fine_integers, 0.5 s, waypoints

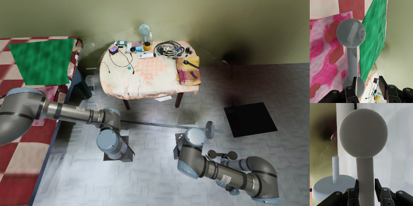R -41 -673 58, 91 -13 -38, -38 3 -92, 33. L 321 975 675, 85 -26 -45, 46 -2 89, 45. Camera -199 -15 1469, 48 -2 -88, -5 -100 -1
-4119,-67324,5755,-14268,16025,-11001,3261,32088,97496,67487,16230,13622,7138,4461

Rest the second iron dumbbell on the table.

-924,-65581,16260,-13686,15296,-11419,2,32102,97497,67459,16225,13624,7138,4403
